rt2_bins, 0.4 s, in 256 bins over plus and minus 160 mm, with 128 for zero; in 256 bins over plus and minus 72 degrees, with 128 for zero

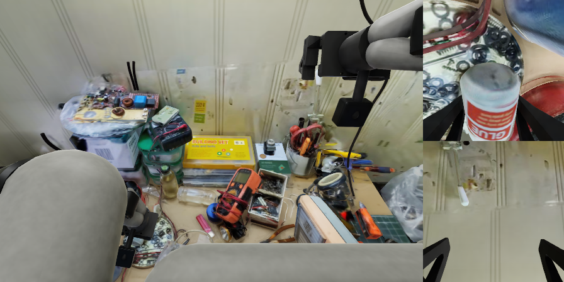R 448 -156 491, 79 -1 -62, 2 100 1, 89. L 311 293 33, 6 25 -97, 9 96 26, 49. Base. Camera 64 62 681, 70 1 -72, 0 -100 -1

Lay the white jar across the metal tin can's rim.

0 128 128 128 128 128 128 3 127 119 165 123 128 141 240 128 128 128
